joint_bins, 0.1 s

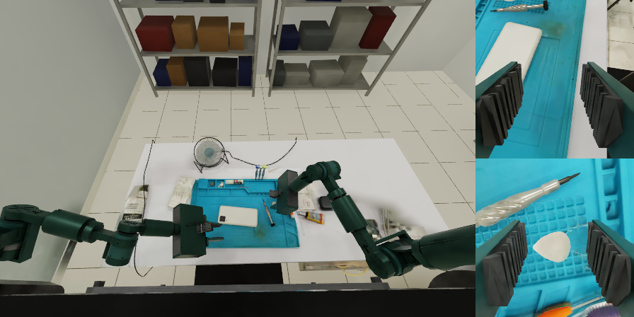R joints -87 93 88 -90 11 85 -64, 375 -160 32, 6 26 -96, 99 -16 1, 42. L joints 58 62 3 -111 -8 42 -35, 229 69 130, 11 -69 -71, -99 -16 1, 40. Torso joints 16. Base. Camera 61 -1 847, 56 0 -83, -1 -100 -1

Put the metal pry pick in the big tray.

127 128 128 129 128 126 127 127 128 128 128 128 128 128 128 127 128 128 128 128
